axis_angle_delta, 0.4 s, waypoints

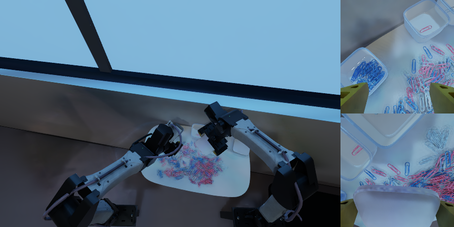R 299 -110 99, -1 17 -98, -80 -59 -9, 79. L 311 54 110, 52 -43 -74, -65 -76 -2, 60. Camera 27 55 898, 46 2 -89, 2 -100 -1

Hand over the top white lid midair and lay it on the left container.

right position: -0.6 4.2 -0.8; rotation: -0.03 0.17 0.98 13.1; gripper: 7.6
left position: -5.2 -1.7 0.3; rotation: -0.62 -0.66 0.42 10.3; gripper: 9.3
